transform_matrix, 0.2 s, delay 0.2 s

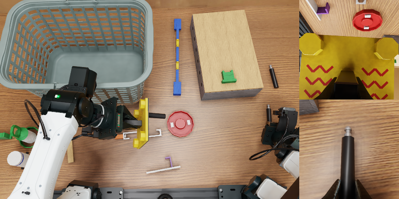R 233 -359 18, 66 -7 -75, -13 -99 -2, 14. L 198 104 210, -3 -70 -71, 100 1 -5, 17. Camera 21 35 895, 34 3 -94, -2 -100 -4
right matrix: 0.739 -0.127 0.661 0.233 -0.111 -0.992 -0.066 -0.359 0.664 -0.025 -0.747 0.018; gripper: 0.014
left matrix: -0.040 0.999 -0.027 0.198 0.712 0.010 -0.702 0.104 -0.701 -0.047 -0.712 0.210; gripper: 0.017

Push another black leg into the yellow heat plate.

right matrix: 0.718 0.063 0.693 0.214 -0.005 -0.995 0.095 -0.310 0.696 -0.072 -0.715 0.073; gripper: 0.000
left matrix: -0.040 0.999 -0.027 0.198 0.714 0.010 -0.700 0.104 -0.699 -0.047 -0.713 0.210; gripper: 0.000
